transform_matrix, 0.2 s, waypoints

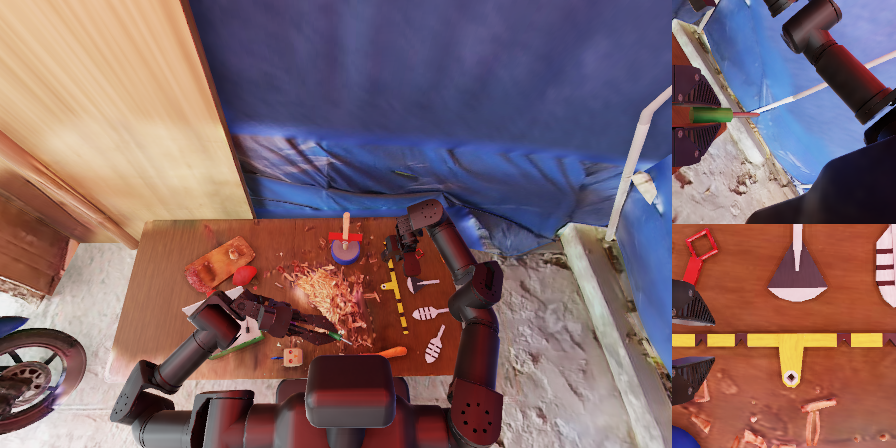R 518 -190 62, 5 1 -100, -13 99 0, 31. L 215 29 309, -22 -93 -29, -87 32 -38, 15. Camera 64 8 1268, 45 1 -90, -1 -100 -1
right matrix: -0.990 -0.130 0.049 0.518 -0.129 0.992 0.011 -0.190 -0.050 0.004 -0.999 0.062; gripper: 0.031
left matrix: -0.446 -0.867 -0.222 0.215 -0.164 0.323 -0.932 0.029 0.880 -0.379 -0.287 0.309; gripper: 0.015

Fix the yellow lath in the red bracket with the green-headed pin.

right matrix: -0.990 -0.133 0.049 0.517 -0.132 0.991 0.009 -0.190 -0.049 0.003 -0.999 0.057
left matrix: -0.446 -0.867 -0.224 0.215 -0.164 0.324 -0.932 0.029 0.880 -0.379 -0.286 0.309; gripper: 0.000
